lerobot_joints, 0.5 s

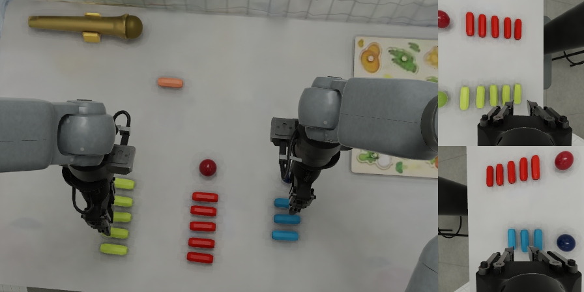R joints 50 73 -128 99 80 -22 -39, 311 -138 87, -37 6 -93, 93 1 -37, 27. L joints -45 -49 116 -111 -54 38 41, 240 198 107, -37 -7 -93, -93 0 37, 27. Camera 118 -16 1331, 23 2 -97, 9 -100 0
{"right_j1.pos": 49.9, "right_j2.pos": 72.5, "right_j3.pos": -128.4, "right_j4.pos": 98.7, "right_j5.pos": 79.8, "right_j6.pos": -21.6, "right_j7.pos": -39.5, "right_grip.pos": 30, "left_j1.pos": -44.8, "left_j2.pos": -48.7, "left_j3.pos": 115.9, "left_j4.pos": -111.4, "left_j5.pos": -53.9, "left_j6.pos": 38.0, "left_j7.pos": 41.0, "left_grip.pos": 30}

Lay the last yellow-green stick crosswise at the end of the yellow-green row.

{"done": true}
